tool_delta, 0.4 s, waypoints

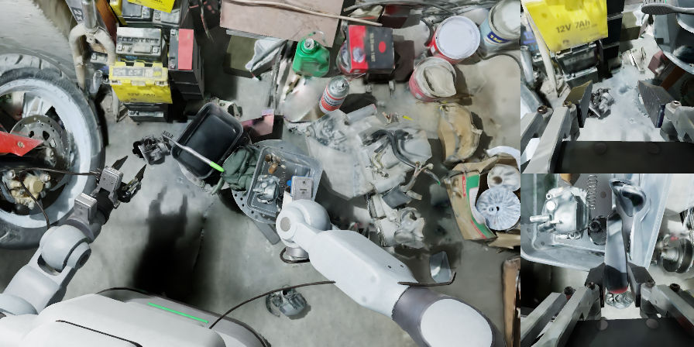R 84 1296 73, 1 99 10, 100 0 -8, 24. L -310 1346 208, 34 61 72, 91 -1 -42, 51. Camera 1624, 0 99 13, 100 0 0

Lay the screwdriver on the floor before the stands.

R433494454503503489476 L500500500500500500499
